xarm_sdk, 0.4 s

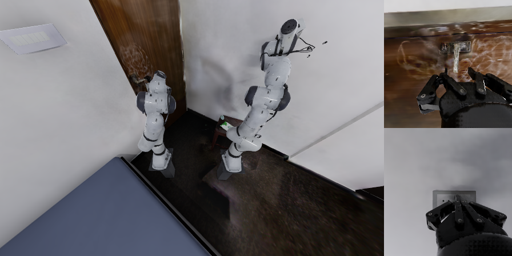R 643 -678 862, 78 -52 -35, 56 83 0, 0. L 595 538 549, 57 82 0, 2 -1 100, 65. Camera -457 5 1114, 62 4 -79, 4 -100 -2
right.set_servo_cartesian([642.5, -678.3, 861.7, 179.4, 69.5, 145.6])
right.set_gripper_position(0)
left.set_servo_cartesian([595.1, 538.1, 549.0, 90.1, -1.2, 145.2])
left.set_gripper_position(634)

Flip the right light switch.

right.set_servo_cartesian([615.2, -653.1, 869.4, 180.1, 69.8, 146.5])
right.set_gripper_position(387)
left.set_servo_cartesian([595.1, 538.2, 548.9, 90.1, -1.2, 145.2])
left.set_gripper_position(640)
